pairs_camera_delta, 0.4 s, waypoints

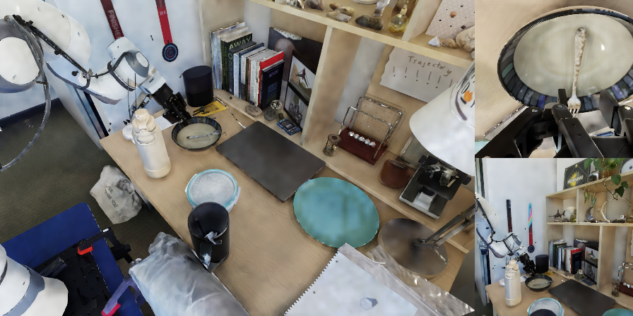R -197 -147 1009, 54 62 56, 16 -73 66, 39. Camera 744, 0 -69 -72

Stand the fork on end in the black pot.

position x=-10 y=+7 z=+17 rotation rx=-3.7 ry=+3.9 rz=-5.1 grip=-1
